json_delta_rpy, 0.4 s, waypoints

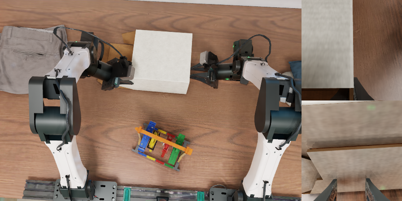R 431 -89 50, 7 91 -41, 99 -10 -3, 30. L 372 134 74, -4 -76 -65, -100 5 1, 3. Camera 48 39 921, 29 2 -96, 6 -100 0

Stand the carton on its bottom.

{"right": {"position": {"x": 0.3, "y": 9.2, "z": 27.6}, "rotation": {"roll": 3.4, "pitch": -2.2, "yaw": 1.3}, "grip": 0.31}, "left": {"position": {"x": -2.8, "y": -3.6, "z": 0.2}, "rotation": {"roll": 1.3, "pitch": -0.5, "yaw": -0.9}, "grip": 0.00}}
